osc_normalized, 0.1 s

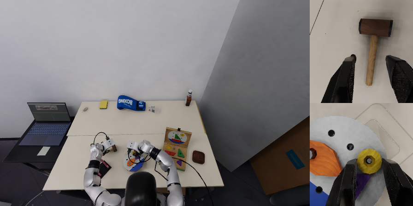R 332 90 90, 9 51 -86, 98 -20 -2, 30. L 377 296 74, 43 -12 -90, -79 -54 -30, 36. Camera -62 -44 1023, 69 -2 -73, -3 -100 0

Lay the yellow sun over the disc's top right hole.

[0.000, 0.000, 0.000, 0.000, 0.000, 0.000, 1.00, 0.000, 0.000, 0.000, 0.000, 0.000, 0.000, 0.11]
